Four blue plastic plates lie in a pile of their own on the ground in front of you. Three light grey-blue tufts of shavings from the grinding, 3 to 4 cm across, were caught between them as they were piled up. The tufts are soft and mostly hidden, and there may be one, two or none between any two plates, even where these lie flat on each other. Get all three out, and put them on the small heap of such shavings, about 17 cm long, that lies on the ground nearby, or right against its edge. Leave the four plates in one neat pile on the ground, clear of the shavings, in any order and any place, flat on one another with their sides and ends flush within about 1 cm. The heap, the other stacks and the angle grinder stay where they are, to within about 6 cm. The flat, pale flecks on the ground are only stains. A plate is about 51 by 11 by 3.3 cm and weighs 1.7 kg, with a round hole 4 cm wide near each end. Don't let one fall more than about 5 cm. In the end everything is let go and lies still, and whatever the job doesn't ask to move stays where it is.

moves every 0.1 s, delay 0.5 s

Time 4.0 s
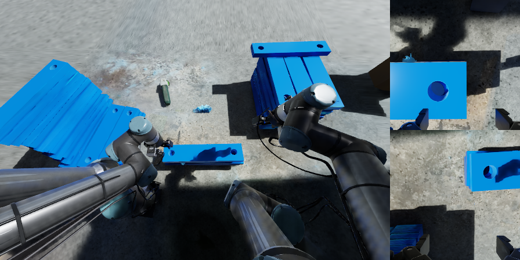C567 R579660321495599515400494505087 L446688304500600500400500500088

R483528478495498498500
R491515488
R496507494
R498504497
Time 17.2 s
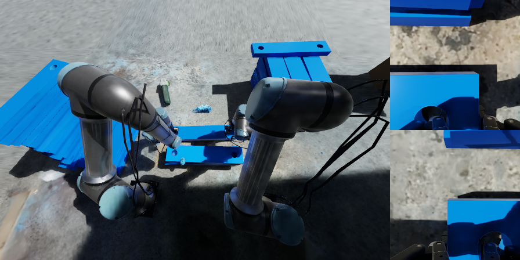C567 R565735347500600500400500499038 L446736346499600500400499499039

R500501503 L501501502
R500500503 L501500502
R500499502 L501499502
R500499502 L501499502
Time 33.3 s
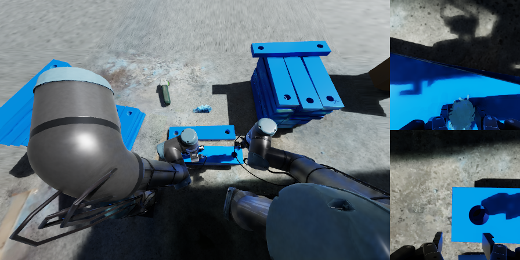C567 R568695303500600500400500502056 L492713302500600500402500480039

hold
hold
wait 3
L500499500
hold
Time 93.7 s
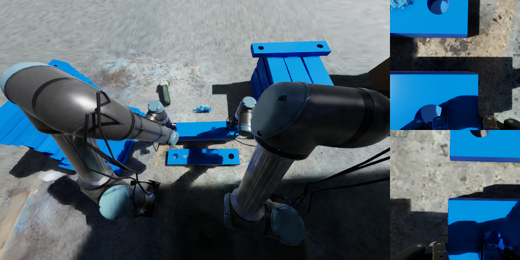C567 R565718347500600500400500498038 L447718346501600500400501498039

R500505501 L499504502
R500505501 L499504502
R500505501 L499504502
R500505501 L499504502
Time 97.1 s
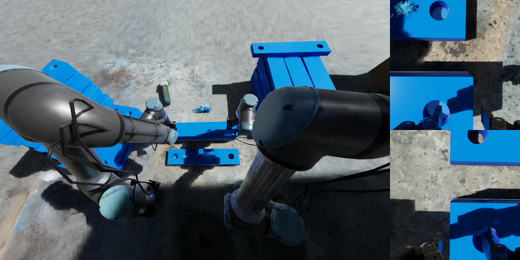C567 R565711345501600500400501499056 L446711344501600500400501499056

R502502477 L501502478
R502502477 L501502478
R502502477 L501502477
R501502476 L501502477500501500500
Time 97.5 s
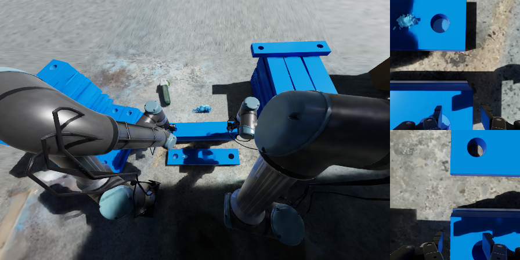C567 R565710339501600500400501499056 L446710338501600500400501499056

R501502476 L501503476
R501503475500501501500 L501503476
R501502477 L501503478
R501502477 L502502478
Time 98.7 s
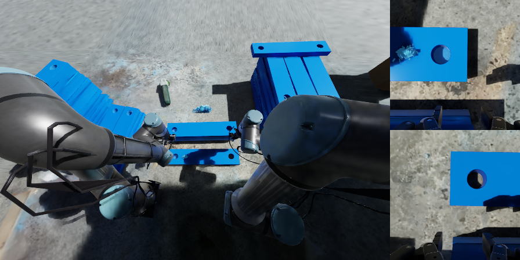C567 R565712322500600500400500499056 L447712321500600499400500499056

R501501486 L501501486
R501501486 L501501486501501501500
R501501487 L501501487
R501501487 L501501488
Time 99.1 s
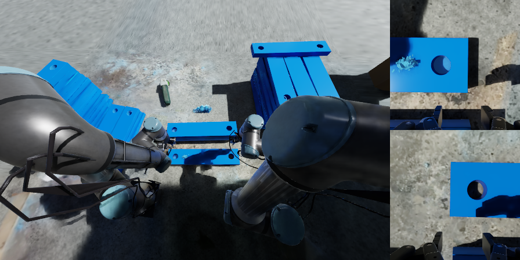C567 R565712316500600500400500499056 L448713316501600499400500499056

R501501488 L501501489
R501501489 L501501490
R501501490 L500501491
R501501491 L500501492
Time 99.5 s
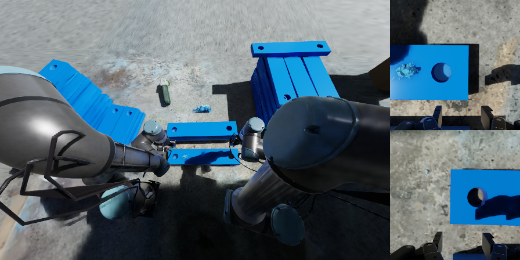C567 R565713313500600500400500499056 L448713312500600500400500500056

R501501492 L500501493
R501500493 L500501493
R500500494 L500501494
R500500494 L500501494
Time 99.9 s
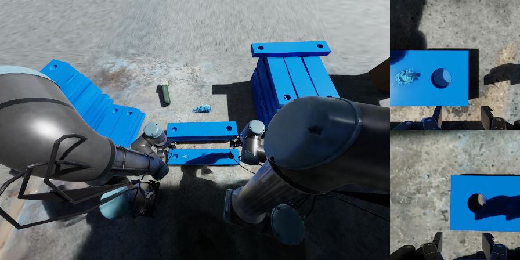C567 R566713310500600500400500499056 L448713310500600500400500500056

R500500495 L500500495
R501500495 L500500495
R501500496 L500500496
R501500496 L500500496
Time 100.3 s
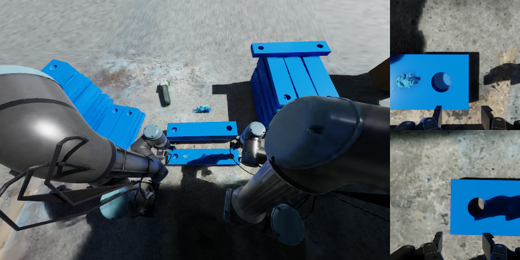C567 R566713308500600500400500499056 L448713308500600500400500500056

R501500496 L501500496
R501500496 L501500496
R501500496 L501500496
R500500496 L500500496
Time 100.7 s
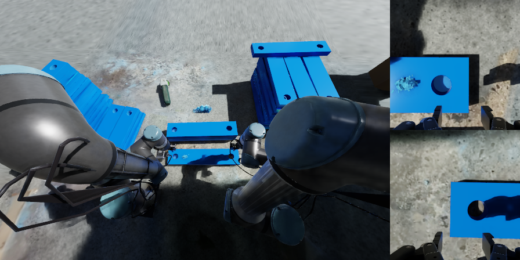C567 R566714307500600500400500499056 L448714307500600500400500500056

R500500496 L500500496
R500500496 L500501497
R501500497 L500501497
R501500497
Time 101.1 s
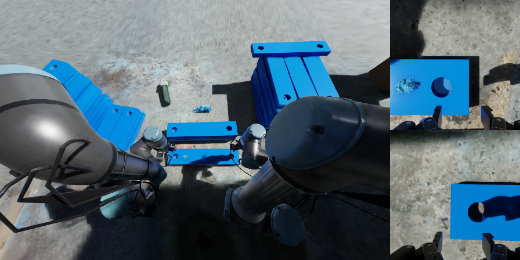C567 R566714306500600500400500499056 L448714306500600500400500500056

hold
hold
hold
hold
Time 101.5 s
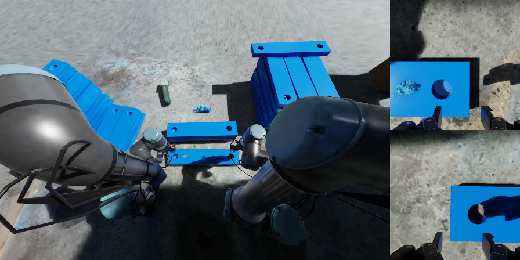C567 R566714305500600500400500499056 L448714305500600500400500500056

hold
L501500501500499500500
L503500501500497500500
L506501500500493500500
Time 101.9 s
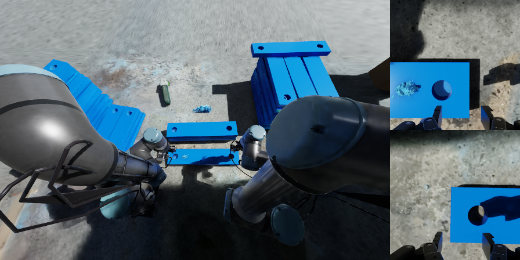C567 R566714305500600500400500499056 L448714305500600500400500500056

L510502500500488500500
L513503500500484500500
L517505500500479500500
L521506499500475500500
L524507499500471500500
L526508498500468500500
L528508497500466500500
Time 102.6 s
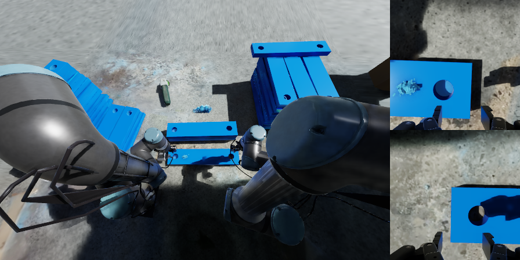C567 R566714305500600500400500500056 L449714304500600500400500495056

L529509496500465499500
L530509495500464499500
L530509494500463499500
L530510493500464500500
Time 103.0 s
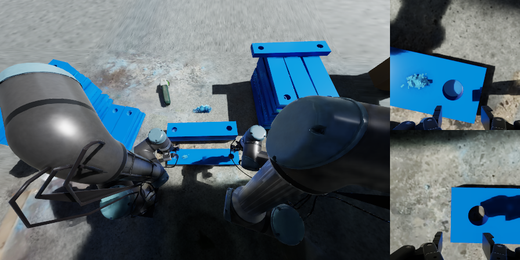C567 R566714305500600500400500500056 L455716304499600500404499472056

L529510493500465500500
L527509492500467500500
L525509493500469500500
L522508493500472500500
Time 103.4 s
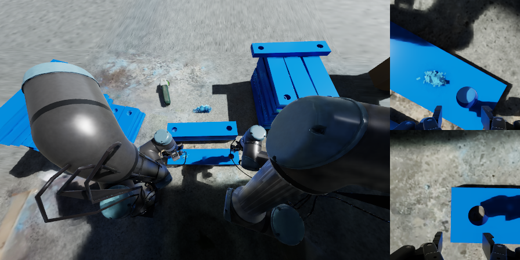C567 R566714305500600500400500500056 L461718303500600500416500446056

L519507494500476500500
L516505495500481500500
L512504496500486500500
L508502498500491500500
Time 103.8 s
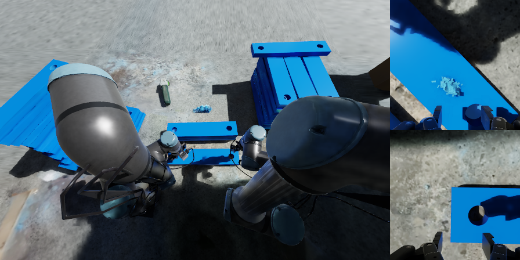C567 R566714305500600500400500500056 L468720301500600500435500424056

L505501499500495500500
L503501500
hold
hold
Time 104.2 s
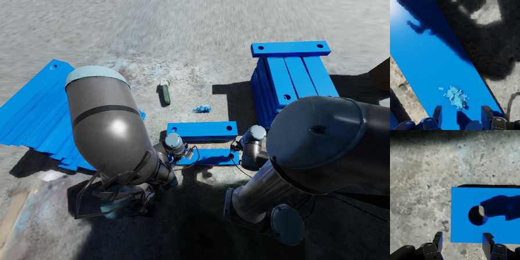C567 R566714305500600500400500500056 L472722300500600500449500414056

hold
hold
hold
hold
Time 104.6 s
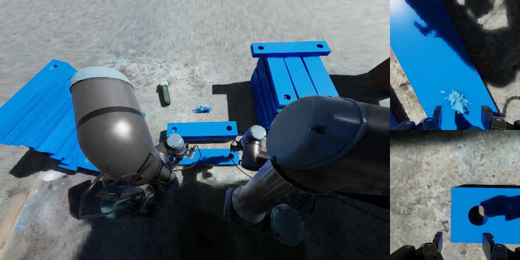C567 R566714305500600500400500500056 L473722300500600500455500411056

L500503499500500500481
L501506499500500500481
L501509500500500500481
L502510500
L502511500500500500491
L502510500
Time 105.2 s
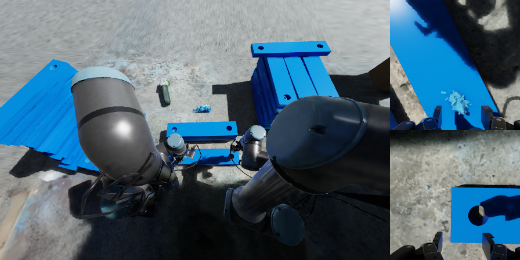C567 R566714305500600500400500500056 L474722300500600500455500411056

L502509500
L502508500
L502508500
L501507500
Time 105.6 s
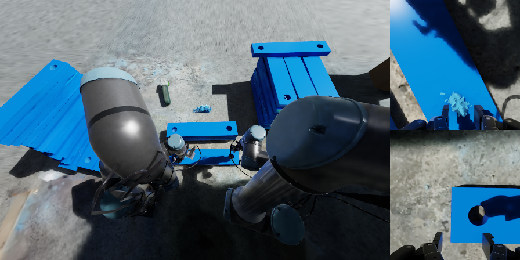C567 R566714305500600500400500500056 L474724300499600500455500411036

L501506500
L501506500
L501505500
L501505500
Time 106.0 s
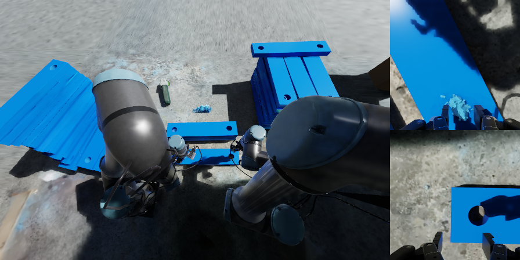C567 R566714305500600500400500500056 L474727300499600500455500411037

L501504500
L501504500
L501504500
L501504500
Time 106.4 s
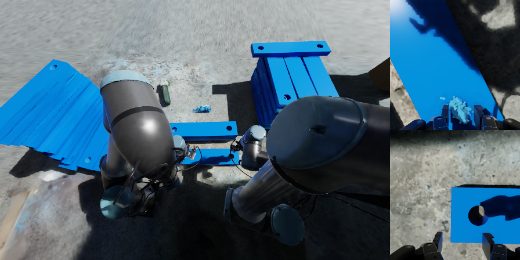C567 R566714305500600500400500500056 L475728300499600500455500411037

L501503500
L501503500
L501503500
L500503500
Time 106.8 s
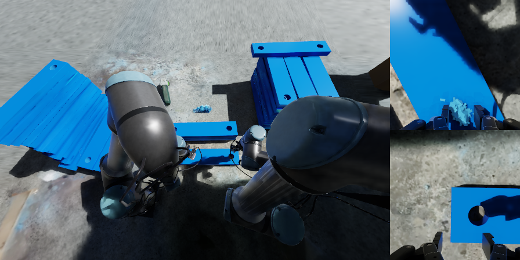C567 R566714305500600500400500500056 L475729300499600500455500411037

L500504500
L500503500
L500502500
hold
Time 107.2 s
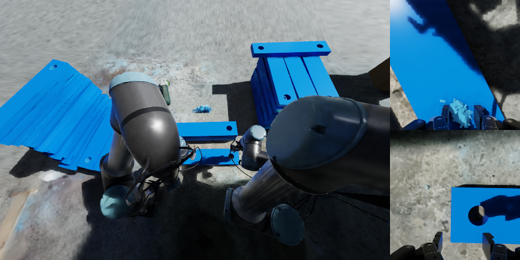C567 R566714305500600500400500500056 L475730300499600500455500411037

hold
hold
hold
L500500500500500499474
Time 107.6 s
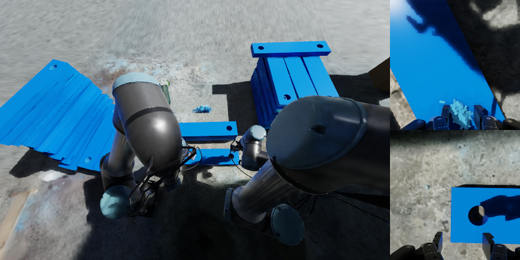C567 R566714305500600500400500500056 L475731300499600500455500411037

L500500500500500500474
L500500500500500500474
hold
L499500500500500500484
L499500500500500500494
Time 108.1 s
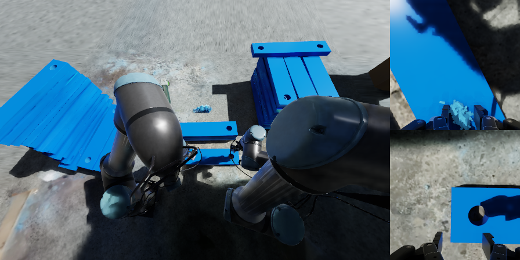C567 R566714305500600500400500500056 L475731300500600500455500411037

L500500500500500500494
L500500500500500500494
hold
hold
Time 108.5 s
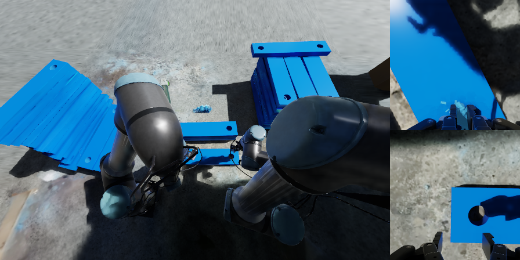C567 R566714305500600500400500500056 L475731300500600500455500411017

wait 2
L500492500
L500484500
L504469513
L507457526
L510447539
L512441547
L513438552
L513436553
L513436554
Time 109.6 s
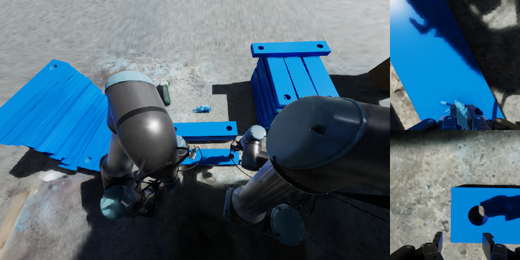C567 R566714305500600500400500500056 L475727301499600500455500411017

L513435555
L510450542
L507465529
L504479516
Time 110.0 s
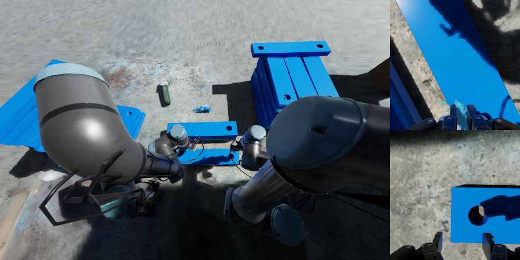C567 R566714305500600500400500500056 L478715311499600500455500411017

L502489508
L501495503
hold
L500503498
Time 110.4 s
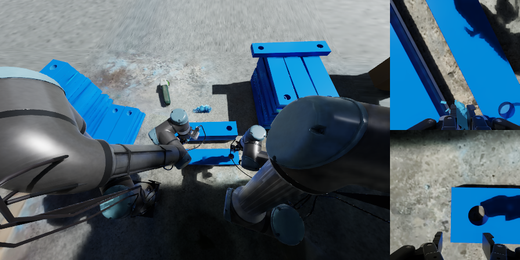C567 R566714305500600500400500500056 L481701323499600500455500411017

L500504497
L500504497
L499504497
L500503497
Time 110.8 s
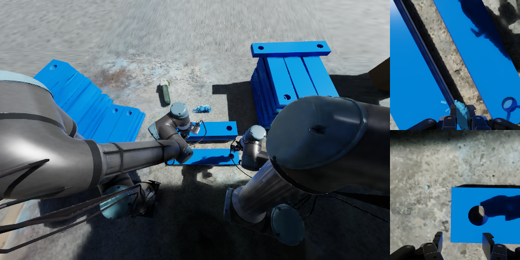C567 R566714305500600500400500500056 L481696327500600500455500411017

L500502499
hold
hold
hold
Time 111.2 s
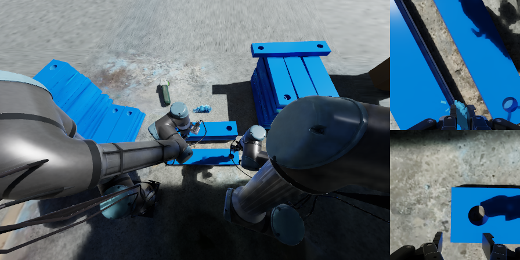C567 R566714305500600500400500500056 L482696326500600500455500411017

hold
hold
L502499505
L509501515500503500490
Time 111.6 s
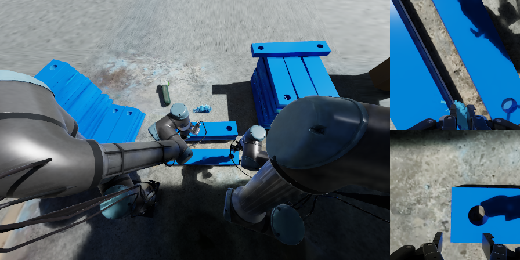C567 R566714305500600500400500500056 L481697326500600500455500411017

L518503531500506500490
L528507551500510500490
L537512571500514500490
L542519590500518500490
L544527605500521500490
L541535617500523500490
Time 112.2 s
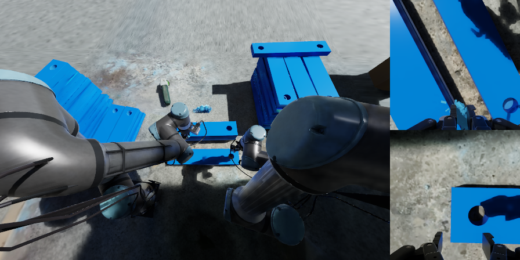C567 R566714305500600500400500500056 L483697328500600500454500411017

L530530592500518500490
L524535595500519500490
L517540596500519500490
L512546601500520500490
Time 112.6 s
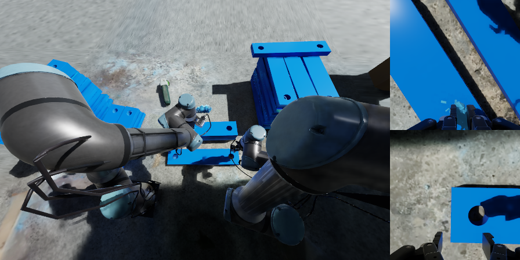C567 R566714305500600500400500500056 L492700345500600500443500418017

L507550601500520500490
L501549592500518500490
L497544577500516500490
L495535557500512500490
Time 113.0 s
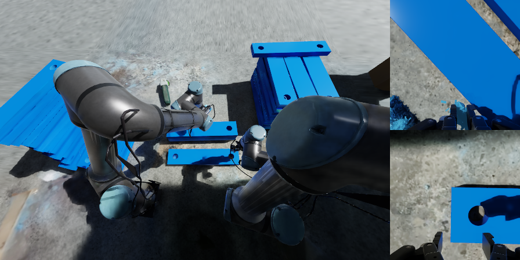C567 R566714305500600500400500500056 L500708370500600500430500428017

L496524537500508500490
L497515521500504500490
L498508511
L498504505
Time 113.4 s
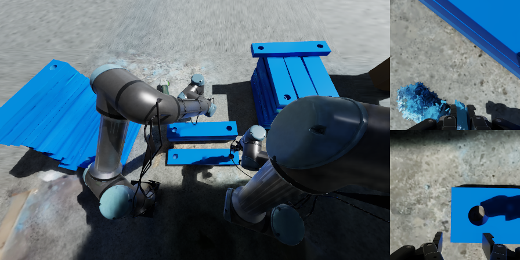C567 R566714305500600500400500500056 L501719393500600500420500441017

L499502502
L499502501
hold
hold
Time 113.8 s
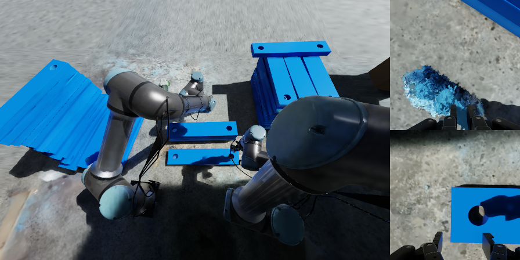C567 R566714305500600500400500500056 L501724402500600500416500446017

hold
hold
L500506499
L500511499
L500517499
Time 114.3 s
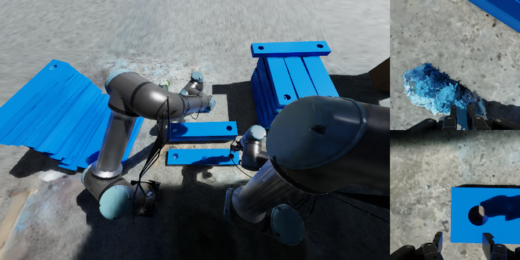C567 R566714305500600500400500500056 L500725403500600500416500446017

L500521499
L500520499
L500514500500500500521
L501509500500500500521
L501504500500500500521
L501502500500500500521
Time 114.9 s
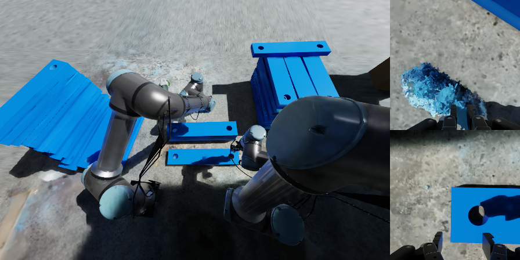C567 R566714305500600500400500500056 L500727402500600500416500446017

L501501500500500500517
hold
hold
hold
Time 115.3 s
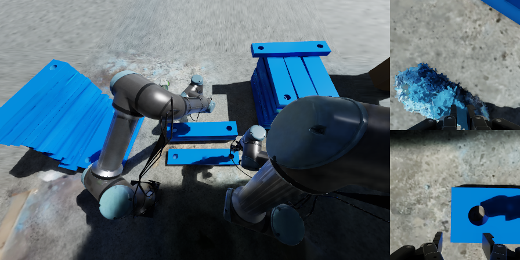C567 R566714305500600500400500500056 L500731402500600500416500446019

hold
hold
hold
hold
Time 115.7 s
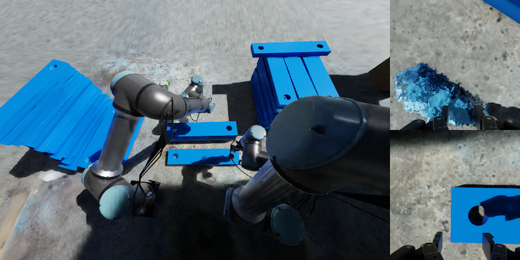C567 R566714305500600500400500500056 L500732402500600500416500446038

L500491500
L500483500
L493469489500500500519
L487456478500500500519
L481448466500500500519
L477443459500500500519
L475440455500500500509
L474439453
L474438452
L473438452
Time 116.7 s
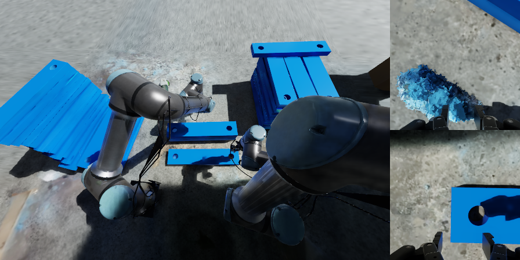C567 R566714305500600500400500500056 L499724399500600500416500446047

L479453463
L485468474
L491482485
L495490492
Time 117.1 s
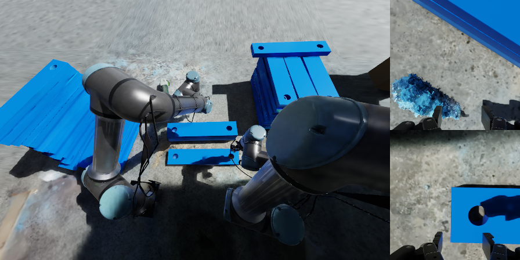C567 R566714305500600500400500500056 L493710389500600500416500446056

L498495496
L499497498
L499498499
hold
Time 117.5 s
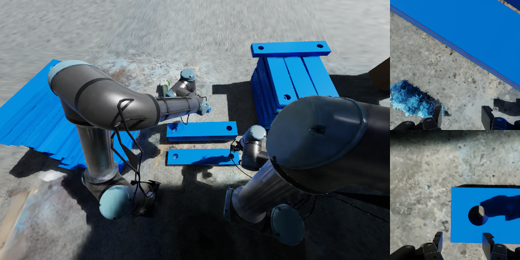C567 R566714305500600500400500500056 L489700381500600500416500446056

hold
hold
hold
hold
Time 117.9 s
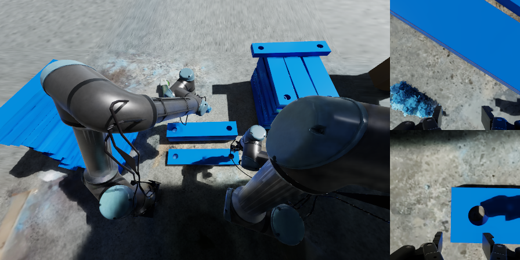C567 R566714305500600500400500500056 L488699379500600500416500446056

L499502497500501500500
L496505487500504500500
L491509471500507500500
L485514451500512500500
L477517431500516500500
L467521414500520500500
L457522399500523500500
L448522389500525500500
